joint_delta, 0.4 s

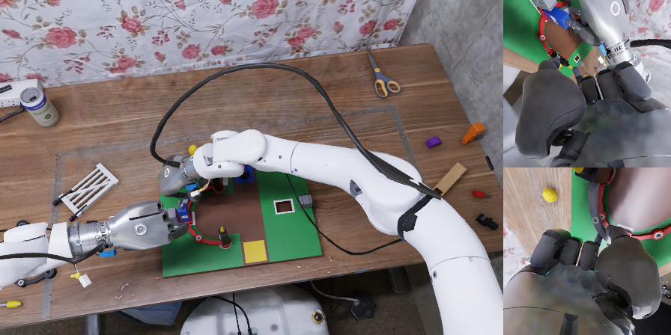R joints 22 -12 -104 -66 -25 21 18, 537 132 74, 14 -28 -95, -54 -83 16, 10, tips -63 -155 222, -61 -174 224, -24 -140 128, -9 -151 127, 10 -155 115. L joints 22 88 53 -116 72 -36 45, 410 161 199, 44 -24 -87, 25 -89 37, 31, tips -68 153 208, -66 192 209, -31 151 116, -11 156 108, 6 158 101. Camera 112 38 1037, 45 -8 -89, -17 -98 0

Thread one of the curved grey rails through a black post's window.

R505515493533485557473490t500500500 L500500500500500500500502t500501500i500500500r500500500l500500500
